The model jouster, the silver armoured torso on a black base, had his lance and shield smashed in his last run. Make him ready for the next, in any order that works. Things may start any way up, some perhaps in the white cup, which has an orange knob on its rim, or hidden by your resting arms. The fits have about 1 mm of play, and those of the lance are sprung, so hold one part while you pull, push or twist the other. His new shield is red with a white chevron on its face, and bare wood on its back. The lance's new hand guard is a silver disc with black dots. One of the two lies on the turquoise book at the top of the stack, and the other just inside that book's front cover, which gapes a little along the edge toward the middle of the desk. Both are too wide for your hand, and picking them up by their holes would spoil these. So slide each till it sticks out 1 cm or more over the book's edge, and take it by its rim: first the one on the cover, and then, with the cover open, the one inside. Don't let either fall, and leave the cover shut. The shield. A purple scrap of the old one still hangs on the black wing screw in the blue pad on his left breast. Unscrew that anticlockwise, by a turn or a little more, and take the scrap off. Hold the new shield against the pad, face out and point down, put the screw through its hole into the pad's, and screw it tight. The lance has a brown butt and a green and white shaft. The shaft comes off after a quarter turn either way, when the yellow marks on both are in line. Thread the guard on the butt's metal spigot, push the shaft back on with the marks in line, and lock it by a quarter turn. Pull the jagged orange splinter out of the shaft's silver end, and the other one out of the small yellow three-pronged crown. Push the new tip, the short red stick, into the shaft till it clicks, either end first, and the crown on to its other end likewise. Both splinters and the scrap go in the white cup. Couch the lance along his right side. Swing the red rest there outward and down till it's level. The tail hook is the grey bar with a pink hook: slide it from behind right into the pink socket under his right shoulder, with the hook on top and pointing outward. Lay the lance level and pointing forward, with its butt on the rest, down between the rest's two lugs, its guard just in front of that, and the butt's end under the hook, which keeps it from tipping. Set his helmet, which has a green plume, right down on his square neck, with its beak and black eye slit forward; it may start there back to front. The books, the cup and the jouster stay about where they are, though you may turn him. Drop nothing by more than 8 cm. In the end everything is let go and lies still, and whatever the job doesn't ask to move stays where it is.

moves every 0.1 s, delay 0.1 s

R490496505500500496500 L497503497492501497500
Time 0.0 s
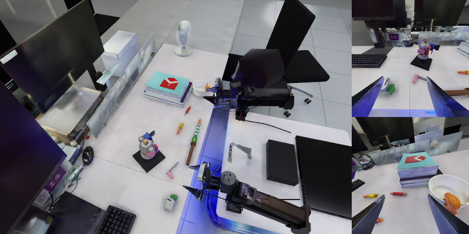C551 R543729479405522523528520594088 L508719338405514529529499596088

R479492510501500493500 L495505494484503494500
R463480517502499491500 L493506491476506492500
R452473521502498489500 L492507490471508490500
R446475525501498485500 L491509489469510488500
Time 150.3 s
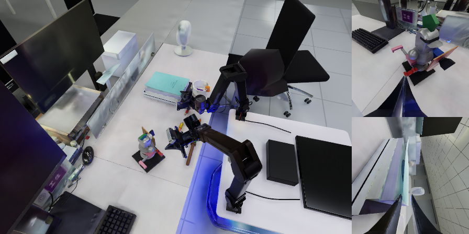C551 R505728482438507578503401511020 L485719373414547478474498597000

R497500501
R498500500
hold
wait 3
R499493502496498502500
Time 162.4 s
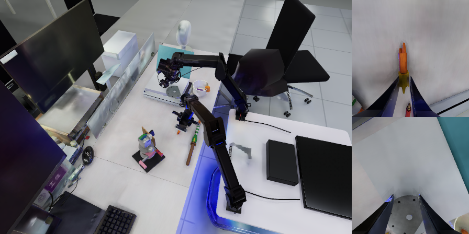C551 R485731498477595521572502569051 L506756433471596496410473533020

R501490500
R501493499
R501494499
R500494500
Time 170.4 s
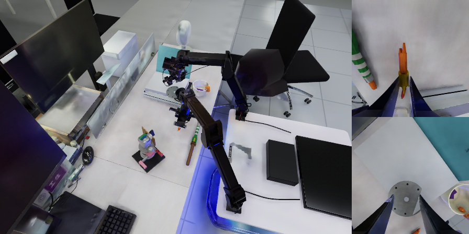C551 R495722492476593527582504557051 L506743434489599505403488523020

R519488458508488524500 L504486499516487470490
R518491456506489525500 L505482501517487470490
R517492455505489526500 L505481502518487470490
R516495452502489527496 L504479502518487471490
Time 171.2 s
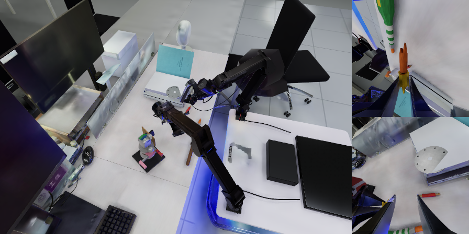C551 R512722458426565519550533580043 L506735432544578544414550498020

R509503452491492525500 L502475503520491472490
R505503459490494522500 L502477503518493477490
R502502464490495520500 L501478503515494480490
R500501473491496516500 L501481503512496486490
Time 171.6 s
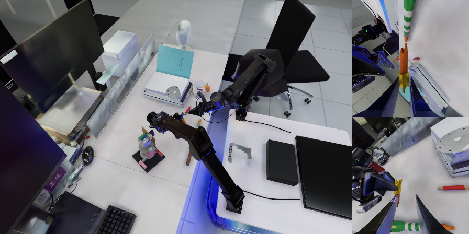C551 R517728438409542502525551582037 L506731431559548565436577501020

R500500478492497513500 L501483502510497490490
R499497485493499510500 L501487501506499494490
R499497489494499508500 L500488501505500496490
R499495495496500506500 L500489500504500497490
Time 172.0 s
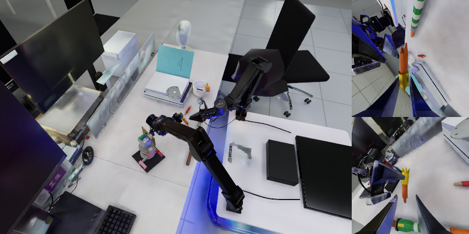C551 R518731430405531495515560579037 L506728432560538570443582505020

R499495498497500504500 L501492500503500497490
R499495500498501502500 L501492500503500498490
R500497500 L501492500503500497490
L501493500503500497490
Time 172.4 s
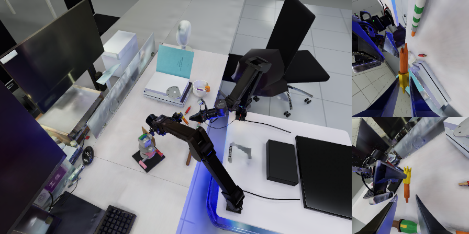C551 R517730429404528494513562577037 L506728432560537570443582505020

R500497500 L501492499503500498490
R500497500 L501492500503500498490
R500497500 L501492500503500498490
R500497500 L501491500503500498490
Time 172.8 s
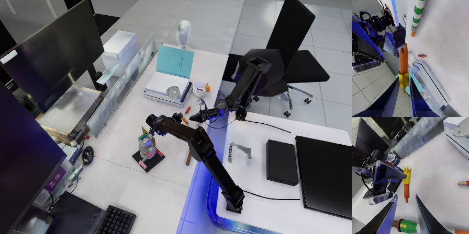C551 R517730429404528494513562577037 L506728432560537570444583505020

R499497500 L501491500503500498490
L501491500503500498490
L501491500503500498490
L501491499503500498490
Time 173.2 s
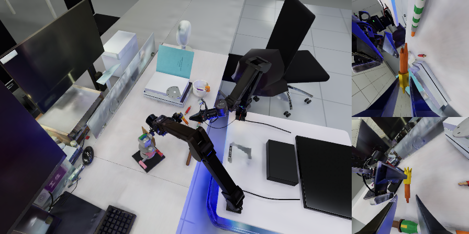C551 R517730429404527494513562577037 L506728432560537570444582505020

L501491499503500498490
L501493500503500498490
L501494500502500498490
L500494500
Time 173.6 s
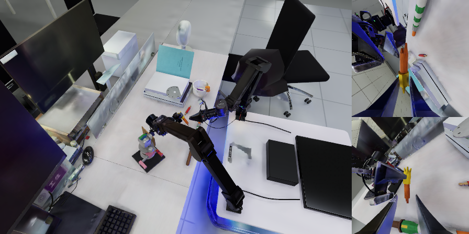C551 R517729429404527494513563577037 L506728432560537571444583505020

L500494500
L500494500
L501494500
L500494500
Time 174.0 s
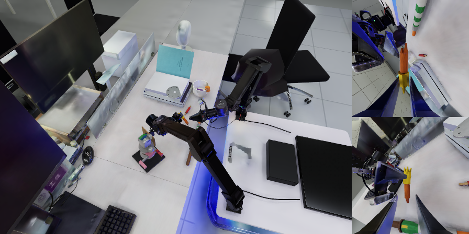C551 R517729429404527494513563577037 L506727432560536571444583505020

L500495500
L500496500
L500496500
L501496500
R493504498501499501500 L501496500
R487507496 L500496500
R490505496 L501496500
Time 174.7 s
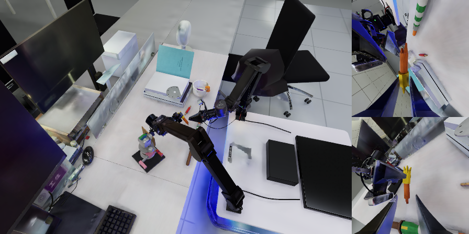C551 R516731429404527494512562577037 L506727432561536571444583506020

R490502497500498501500 L501496500
R490503498 L500496500
R491504497501497501500 L501496500
R492503497 L501496500
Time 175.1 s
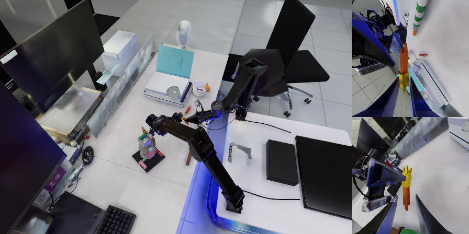C551 R512732428404526493511563577037 L506727432561536571444583506020

R492502498 L501496500
R492502498 L501496500
R493502498 L501496500
R494502498 L500497500
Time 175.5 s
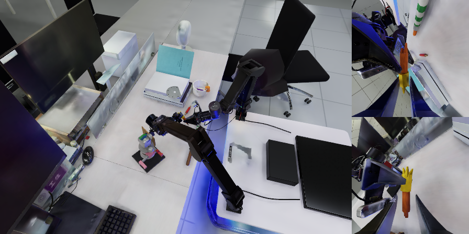C551 R509733427404525492510562577037 L506727432561535571445583506020

R495502499
R497501499
hold
R500501499500499500463
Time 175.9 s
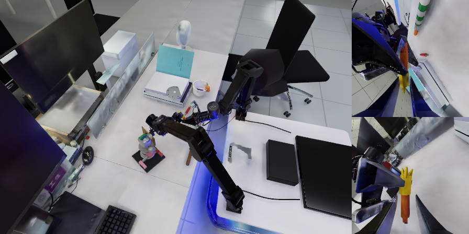C551 R507733427404525492510563577037 L506726432561535571445583506020

R500501500500499499463
R500501500500500499477
R501502500501500499488
R501502500501500499488
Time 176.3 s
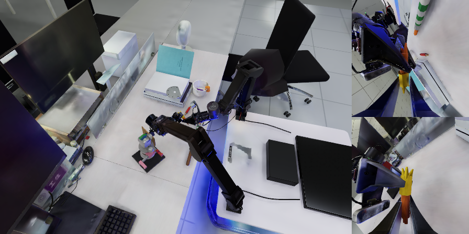C551 R507733427404525491509563577012 L506726432561534571445583506020

R501502501501500500488
R501502502
R501501501
hold
R501502501
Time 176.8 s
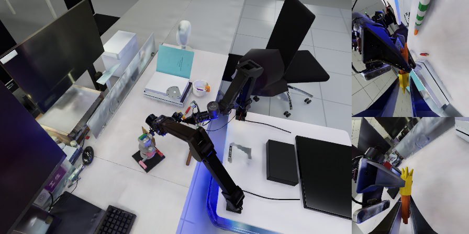C551 R507733427404525491509563577012 L506726432561534571445583507020

R501502501
R501502501
R501502501
R501502501
R501502501
R501502501
R500502501
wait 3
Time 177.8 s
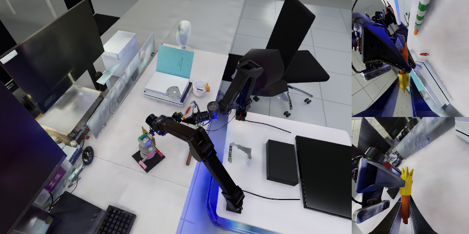C551 R507733427403525491509563577012 L506726432561534571445583507020

hold
R501501499497502497490
R501501499493505496490
R502505498495503494490 L499497501502500500490
R504509497498500495490 L498495502503500501490
R506513495501497494490 L497492503505500502490
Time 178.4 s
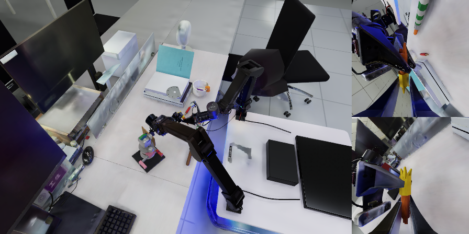C551 R507733427404527493514566574012 L506726432561534572445583507020

R508517492502495493490 L496490504506500502490
R510520490502494492490 L495489504507500503490
R511520490502494492490 L496487503507501502490
R508514494501496495490 L499489502505501500490
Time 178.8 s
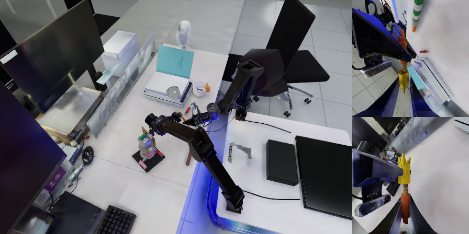C551 R509737425406533490514564575012 L504725433560533573442581510020

R504506495500498498490 L499495501503500501490
R504504495500498499490 L499499500
R504504494499498499490 L498498501502500501490
R504504495499498499490 L498497500
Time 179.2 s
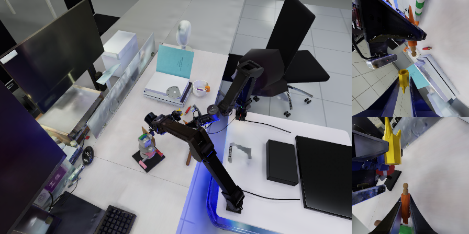C551 R511740423408536488515562577012 L504722434560531574441580514020

R504503494 L498498500
R505501494
R503500496
hold
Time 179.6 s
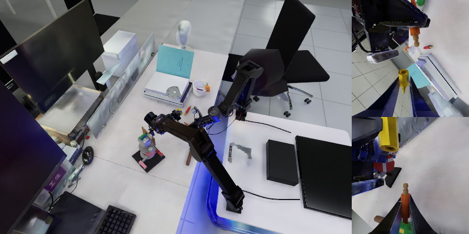C551 R513742421409538486514562577012 L504721434560530574441579515020

R500498500
R500498500
R499498500
R499497500
R499497500
R499497500
R499497500
R499497500
R499498500
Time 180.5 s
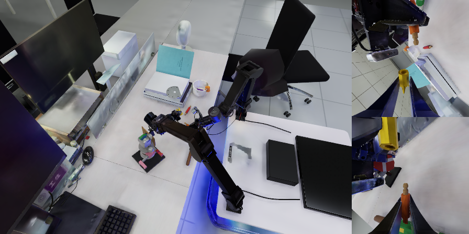C551 R513743421408538486514562577012 L504721434560530574441579515020

R500498500
R500498500
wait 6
R507502500501501498490 L503506497494502506490
R513503500501501497490 L505511494488504512490
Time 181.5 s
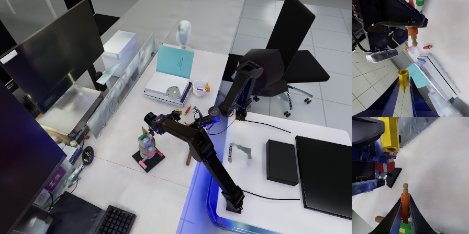C551 R513742421408537486514563576012 L504721434560531574440579515020

R523498516504504491490 L509521490480506520490
R529492532507506486490 L511526487476508524490
R534490544509508482490 L510528486474509526490
R536494548510508479490 L509528485474510526490
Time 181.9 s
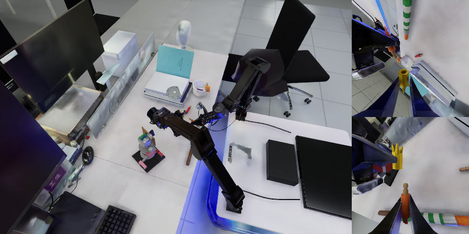C551 R521737427411545491522559577012 L507727431554559560424565505020

R536494553508508477490 L507528484474511526490
R535495554506508475490 L507527483475512526490
R534497554502508473490 L505525483475514527490
R532498554500509472490 L504523483476515527490
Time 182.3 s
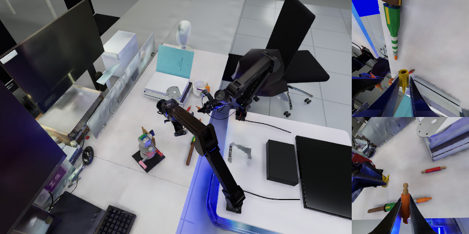C551 R532731447425565505545546577012 L510735427538587531408539503020

R529499554496509473490 L503522483476516527490
R527499553493509473490 L502521483476516527490
R522500552488509475490 L500521484480514523490
R518501551485509477490 L499519486483512520490
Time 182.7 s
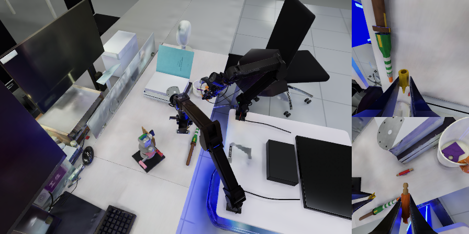C551 R541728469449585511569533564012 L514743423512599501402512515020

R513503549482510480490 L496521490489508514490
R509504548479511482490 L494523493493504510490
R502507547477513486490 L494521496496502506490
R497508545476514489490 L493516497498501505490
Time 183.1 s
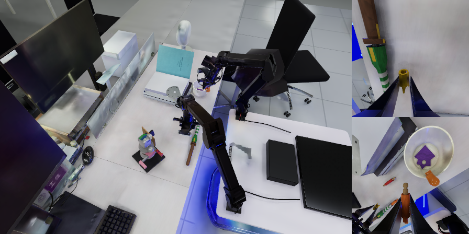C551 R544729491472596498587526542012 L515751421500599489403502523020

R493509539477513493490 L495512497498501504490
R491509533479512495490 L495509497498501503490
R493513520483509497490 L495504497498501503490
R496517512487507498490 L495503496497500503490
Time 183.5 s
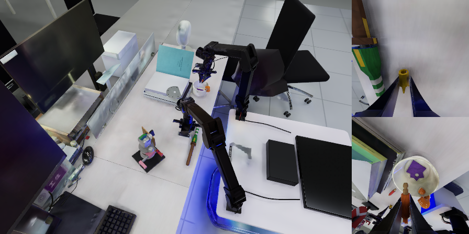C551 R540733508478595480595526519012 L515755421499599489403501524020

R499522503491504498490 L495502495497500503490
R499527500495502499490 L495502495497500503490
R499527497497501500490 L495502495497501503490
R500525496497500501490 L495502495498500503490
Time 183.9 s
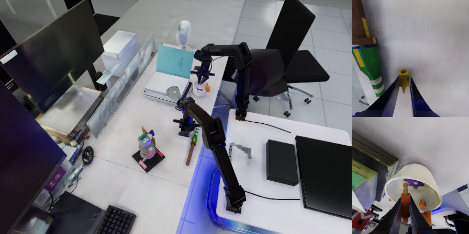C551 R539742511479594474596525513012 L515755421499599489403502524020

R500517496 L496502495498500503490
R500511496497500500490 L495502496497500503490
R500504496497501500490 L495502496497500503490
R501502495497500500490 L496502495497500503490
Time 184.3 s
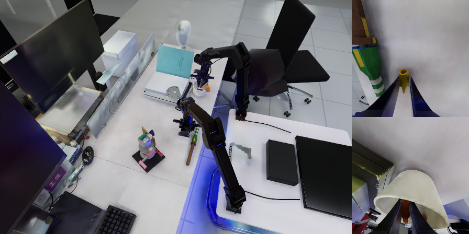C551 R539748511478594475596525513012 L515755421499599489403501524020

R501500495497500500490 L495502495498501503490
R502500494496500500490 L495502495498501503490
R502500494496500499490 L496502495497500503490
R502500494496500499490 L496502495497500503490
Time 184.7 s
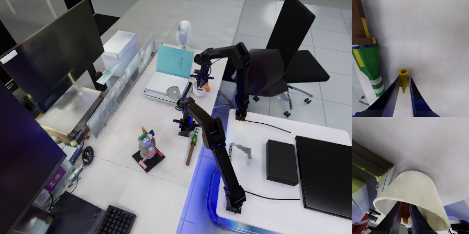C551 R539749511478594475596526513012 L515755421499599489403501524020

R502500494497501499490 L495502495497500503490
R502499495497501499490 L495502495497500503490
R502499495497500500490 L496502495497500503490
R502499495497500500490 L496502495497500503490
R502499495497500500490 L495502495497501503490
R502499495497500499490 L496502495497501503490
R502499495497501499490 L496502495497500503490
R502499495497501499490 L495502495497500503490
R502499495497500500490 L495502495497500503490
R502499495497500500490 L496502495497500503490
R502499495497500500490 L496502495497500503490
R502499495497500500490 L495502495497501503490
R502499495497500500490 L495502495497501503490
R502499495497500499490 L496502495497500503490
R502499495497500499490 L496502495497500503490
R502499495497501499490 L495502495497500503490
R502499495497501500490 L495502495497500503490
R502499495497500500490 L495502495497500503490
R502498496497500500490 L496502495497501503490
R502498496497500500490 L496502495497501503490
R502498495497500499490 L495502495498500503490
R502498495497500499490 L495502495498500503490
R502498495497500499490 L496502496497500503490
R502499495497501499490 L496502495497500503490
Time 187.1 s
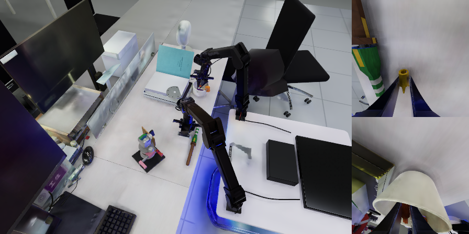C551 R539749511478594474596526513012 L515755421499599489403501524020

R502499495497501499490 L495502495497500503490
R502499495497500499514 L495502495497500503522
R503499494497500499511 L496502495497500503522
R503499494497500499508 L496502495497500503518
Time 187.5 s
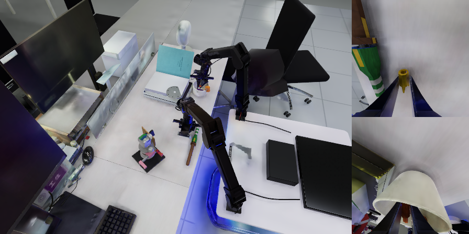C551 R539749511478594474596526513018 L515756421499599489403502524029

R503499494497500499500 L495501496498501503500
R503499495497500499500 L496490496498501503500
R503499495497500499500 L496479497498500503500
R502490496 L501471497498500503500
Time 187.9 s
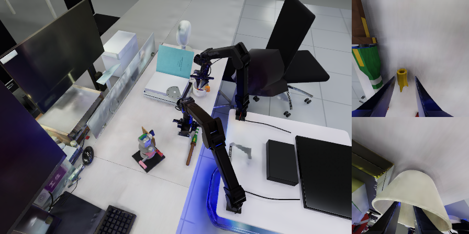C551 R539749511479594474596525513022 L514754422499599489403501524040

R501480496 L507470497498501503500
R501474496 L517480495498501502500
R502476496 L520487495500501502500
R503480495497501500500 L518494495
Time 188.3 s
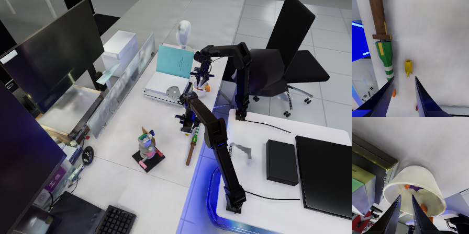C551 R539742511479594474596525513022 L519746422499599489403502525040

R503487495497501500500 L510496498501500502500
R503489496 L507496498
R502490497 L506496497501500503500
R501490497 L507497497
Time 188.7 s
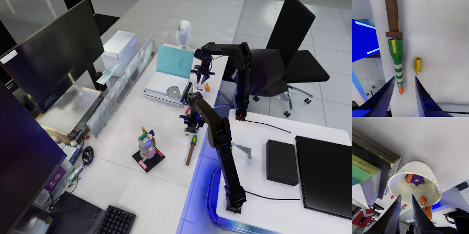C551 R539738510479594474596525512022 L525746421500600491403502526040

R501491496 L506497498501500502500
R501493496 L503497498
R501492496 L503497497
R501491497 L504497497500500503500
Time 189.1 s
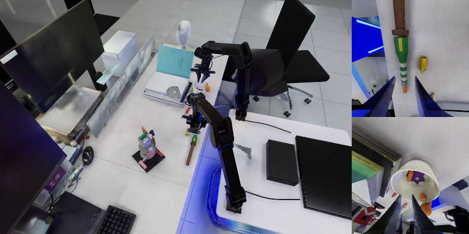C551 R539736511479594474596525512022 L528745421500600492403502526040

R501491496 L504497497500501503500
R502494496 L501496498
R502497496 L498497498
R501498497 L497497497
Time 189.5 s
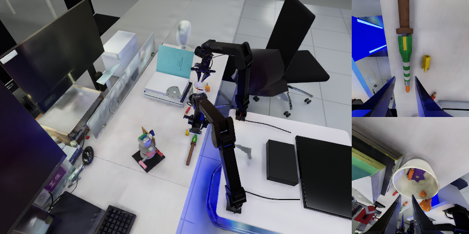C551 R539734510479594474596525512022 L530745421500600493404502527040

R501498497 L497497497
R501498497 L497497497
R501498497 L497497497
R501498497 L497497497
R501498497 L497498498
R501498498 L497499498
L499500498
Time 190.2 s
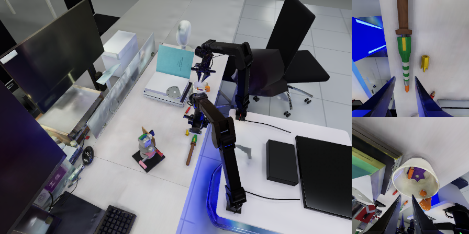C551 R539733510479594472596525512022 L529745421498600493404500527040

hold
hold
hold
hold
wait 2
